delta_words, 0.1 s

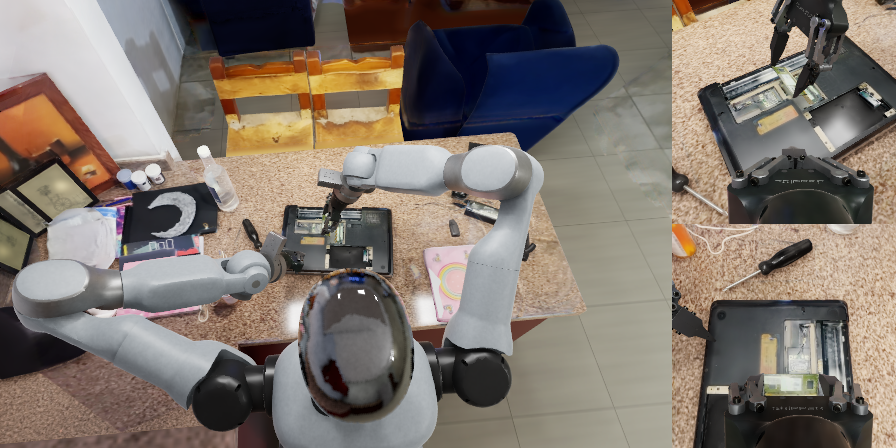R -63 1055 601, -37 93 2, 5 0 100, 67. L -117 1056 500, 33 79 52, 84 1 -54, 0. Camera 1139, -2 87 49, 100 2 0

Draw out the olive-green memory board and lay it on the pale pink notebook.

R right 0 tipaway 0 close 41 L left 1 down 1 near 1 tipaway 0
